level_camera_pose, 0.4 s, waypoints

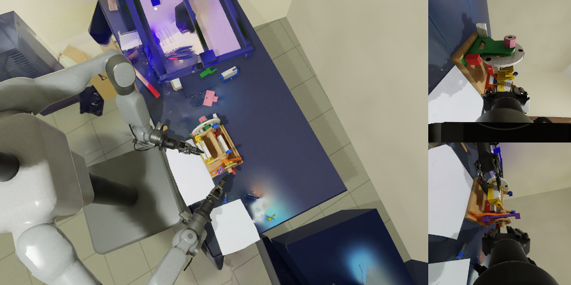R 49 1199 155, 51 21 83, 23 -97 10, 26. L -51 1225 267, 95 0 -30, 0 -100 0, 47. Camera 1344, 0 97 25, 100 0 0
R512800289551521583523403510026 L487806317595500470500400500047

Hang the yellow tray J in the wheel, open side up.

L487807317595499470500400501005
